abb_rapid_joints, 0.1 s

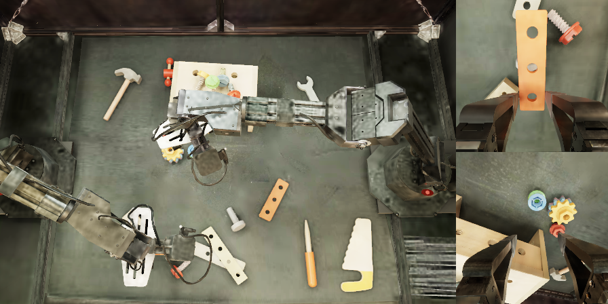R joints -6 36 -33 -5 83 -122, 74 68 121, 10 5 -99, -45 90 0, 54. L joints -30 6 23 0 60 -29, -175 168 74, 0 0 -100, -100 3 0, 30. Camera -221 -16 932, 30 0 -95, 0 -100 0
T_ROB_R: MoveAbsJ [-6.0,35.6,-33.2,-4.9,83.1,-121.8], vmax, fine, tool0;
T_ROB_R: g_MoveTo 53.6;
T_ROB_L: MoveAbsJ [-30.2,6.4,23.4,-0.3,59.5,-28.5], vmax, fine, tool0;
T_ROB_L: g_MoveTo 29.8;

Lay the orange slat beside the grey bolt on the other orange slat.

T_ROB_R: MoveAbsJ [-7.1,28.4,-23.0,-4.1,80.0,-122.9], vmax, fine, tool0;
T_ROB_R: g_MoveTo 54.6;
T_ROB_L: MoveAbsJ [-25.8,10.0,18.0,-0.1,60.8,-24.7], vmax, fine, tool0;
T_ROB_L: g_MoveTo 0.0;
